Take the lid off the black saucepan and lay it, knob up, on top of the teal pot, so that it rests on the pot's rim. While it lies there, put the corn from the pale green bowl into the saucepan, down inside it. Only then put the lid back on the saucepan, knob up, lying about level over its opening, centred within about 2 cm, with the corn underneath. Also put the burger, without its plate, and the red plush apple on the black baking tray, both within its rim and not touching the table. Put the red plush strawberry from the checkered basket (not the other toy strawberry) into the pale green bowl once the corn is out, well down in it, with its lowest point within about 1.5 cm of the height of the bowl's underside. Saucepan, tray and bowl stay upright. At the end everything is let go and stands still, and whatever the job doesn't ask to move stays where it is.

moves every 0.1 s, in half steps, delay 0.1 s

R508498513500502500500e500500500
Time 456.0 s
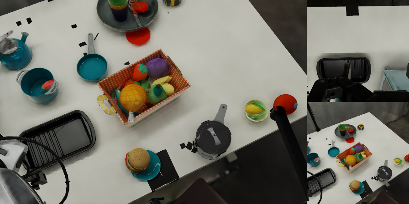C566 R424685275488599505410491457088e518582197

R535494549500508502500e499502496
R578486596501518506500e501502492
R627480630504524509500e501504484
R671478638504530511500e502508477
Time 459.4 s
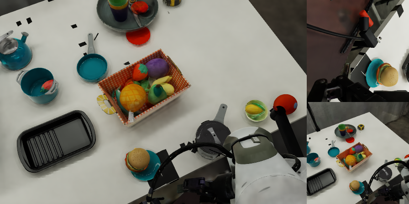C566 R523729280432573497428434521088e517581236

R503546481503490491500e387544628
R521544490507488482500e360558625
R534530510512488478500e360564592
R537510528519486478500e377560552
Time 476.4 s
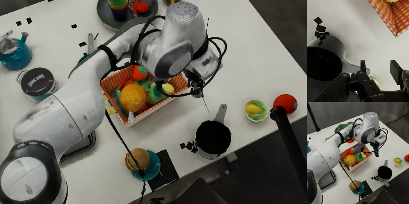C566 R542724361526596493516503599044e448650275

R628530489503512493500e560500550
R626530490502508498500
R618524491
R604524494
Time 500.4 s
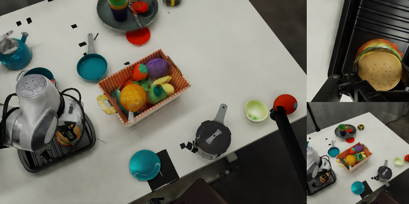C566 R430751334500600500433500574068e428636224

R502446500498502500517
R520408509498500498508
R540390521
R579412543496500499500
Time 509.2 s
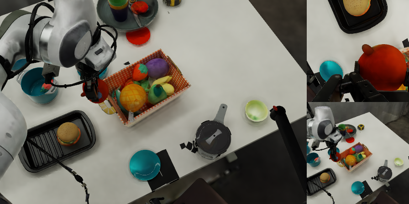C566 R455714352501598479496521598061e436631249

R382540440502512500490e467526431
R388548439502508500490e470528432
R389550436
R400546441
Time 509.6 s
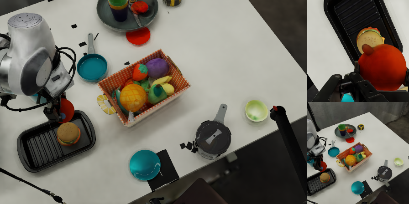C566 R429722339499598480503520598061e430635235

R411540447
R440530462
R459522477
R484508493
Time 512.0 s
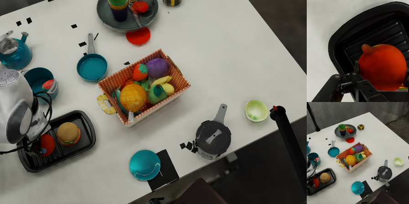C566 R411752323499598480504520598061e425647224

R498500502500502500528
R498500502500502500528
R499476506500500500528
R500452510500500500521
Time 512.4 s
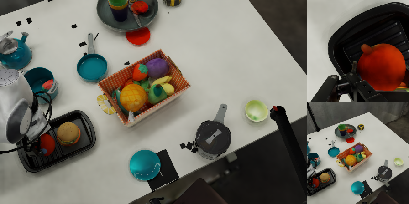C566 R411752324499598481504519598072e425646224

R510412521500500500512
R517390527
R553404547502502500500
R582432563506500499500
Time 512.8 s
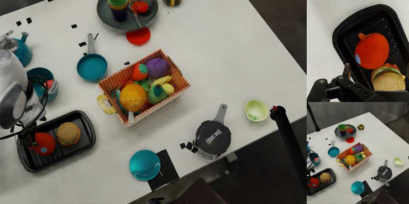C566 R413734330499598482505518598089e427641226

R604464573508500499500
R600470572508500499500
R598472572508500499500
R600476574506500501500
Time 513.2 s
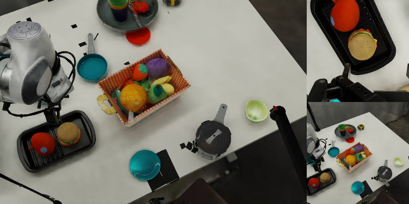C566 R434724345500599488505512599089e429637235

R603482575506500501500
R603486577508500499500
R601490577508500499500
R599496576508498499500
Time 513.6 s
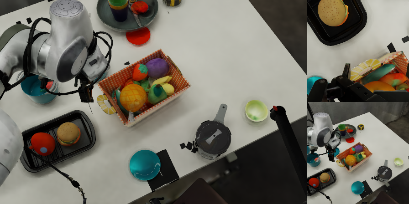C566 R456720361500600494505506600089e434637249

R603502579506498501500
R603506579506500501500
R590510571
R576512564
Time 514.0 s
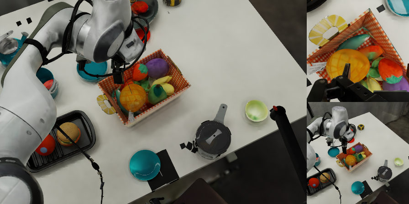C566 R479720377500600499505501600089e442639264

R550512544
R536508530
R512504512
hold
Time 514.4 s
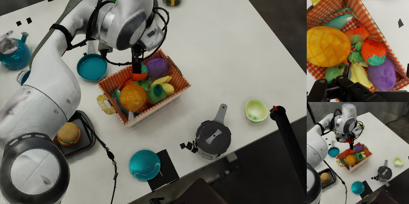C566 R490722386500600499505501600089e449641274

R495502497
hold
hold
hold
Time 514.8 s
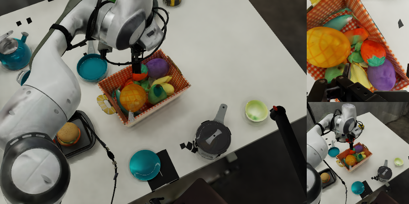C566 R489723386500600499505501600089e449642274

hold
hold
R502528498502530500476
R506556497502560500476
R506578497500542498478
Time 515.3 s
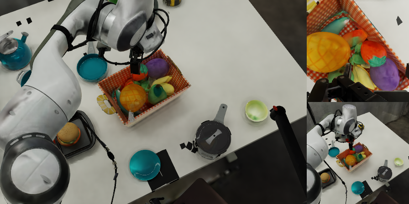C566 R490725385499600500521501598081e449643274

R500576502500514498488
R497550505
R499534504
R498514502
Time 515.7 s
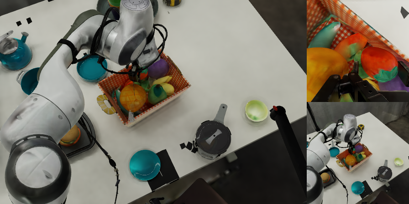C566 R490739385500600499533500594064e448650275

R499504504
R499500504
hold
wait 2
R498500502500500500460
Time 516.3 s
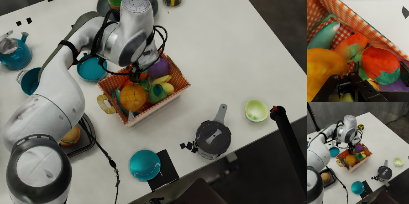C566 R490740385500600500533500594064e448651276

R500500502500500500460
R500500500500500500460
R502500498500502500460
R500500498500500500460
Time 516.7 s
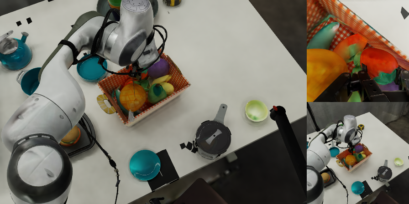C566 R490740385500600500533500594040e448651276

R500498498500500500461
R500472498500500500461
R500444500500500500461
R509402494
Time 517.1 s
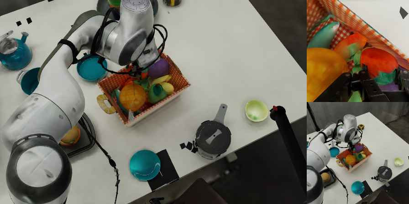C566 R490735386500600500533500594040e449648275

R521382490
R566404474497500496490
R601438464497498492490
R628480457496498491490
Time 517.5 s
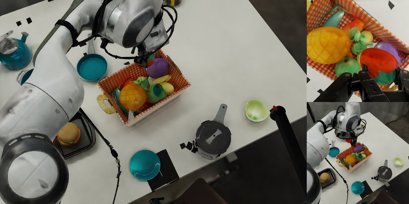C566 R499716383502600500533500594040e450640274

R629490461496498491490
R631500460496498491490
R631510460496498491490
R631526460496498491490
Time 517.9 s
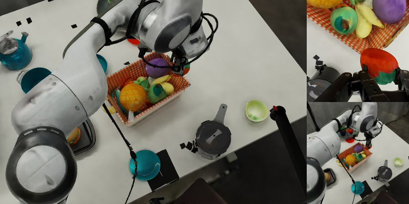C566 R527715374508600497532500595040e454639278

R629534463496498491490
R628538463499498492490
R626536465499498492490
R626540463499498492490
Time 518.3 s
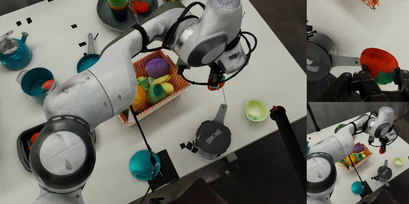C566 R559723364515599495531500595039e463644286

R624544466497498492490
R612548470
R599548476
R567534488
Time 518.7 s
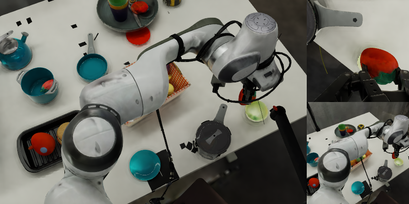C566 R580731357518598493531501595039e472649292

R545524492
R514508500
R504502499
hold
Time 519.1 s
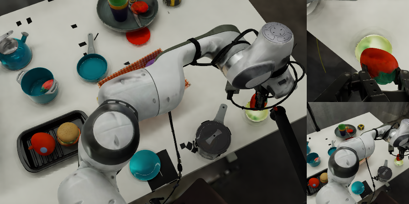C566 R588736356518598493531501595039e478652295

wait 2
R506522499
R510546498
R514564498
R514562500
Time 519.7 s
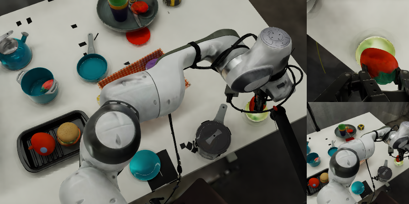C566 R589742355518598493531501595039e479654295

R508542501e517500505
R506528501e515488503
R503510504
hold
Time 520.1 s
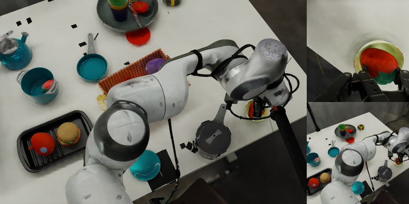C566 R591750355519598494530500595039e481656296

hold
hold
hold
R500500500500500500540
R500500500500500500540
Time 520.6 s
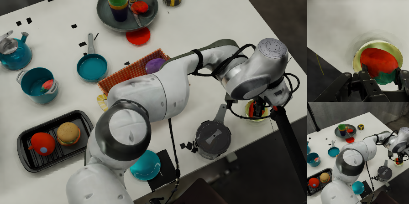C566 R591750355519598494530501595039e482656296

R500500500500500500540
R500500500500500500540
R496480501500500500532e498474498
R492458501500500500523e493464495
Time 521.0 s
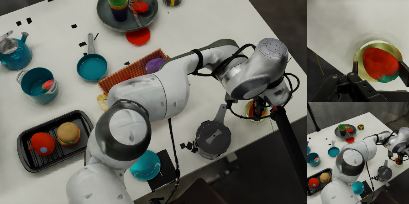C566 R591750355519598493530501595070e482655296

R487432504502500500513
R484422503
R484442499
R488460500
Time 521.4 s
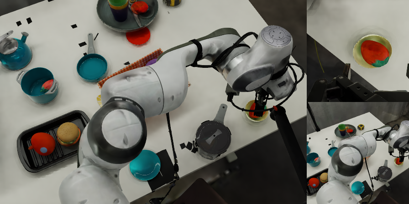C566 R588735356519598494530500595089e479647294

R497484496
R500496498
hold
hold
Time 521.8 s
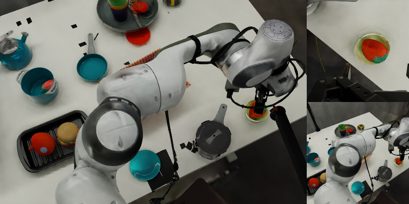C566 R588733356519598494530500595089e478645294

hold
hold
hold
hold
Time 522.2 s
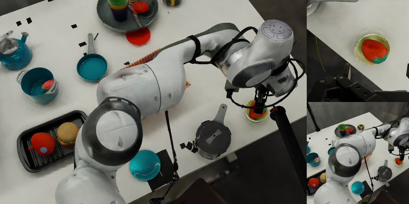C566 R588733356519598494530500595089e478645294

hold
hold
hold
hold
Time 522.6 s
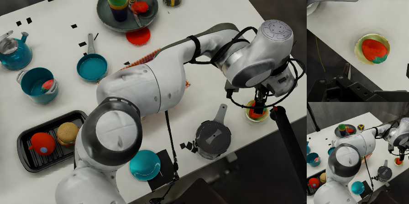C566 R588733356519598494530500595089e478645294

hold
hold
hold
hold
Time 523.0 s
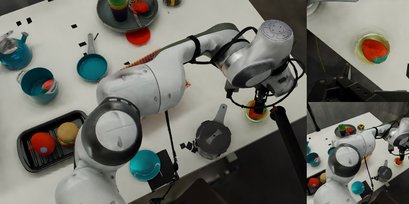C566 R588733356519598494530500595089e478645294

done
